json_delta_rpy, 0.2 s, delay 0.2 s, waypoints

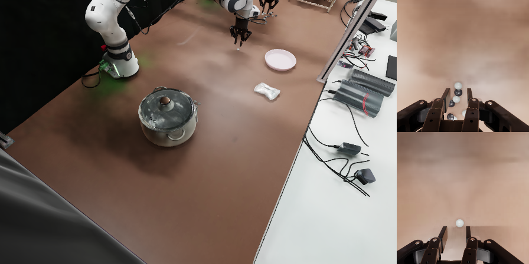R 460 -1 48, 1 2 -100, 100 -4 1, 34. L 468 424 54, -2 0 -100, -100 -4 2, 32. Camera 857 -1143 855, -28 47 -84, 85 52 0

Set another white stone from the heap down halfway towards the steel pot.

{"right": {"position": {"x": 4.8, "y": 1.0, "z": -13.1}, "rotation": {"roll": -1.2, "pitch": 0.7, "yaw": -0.1}}, "left": {"position": {"x": 2.8, "y": 2.1, "z": -20.3}, "rotation": {"roll": 0.2, "pitch": -1.0, "yaw": -0.7}, "grip": 0.35}}
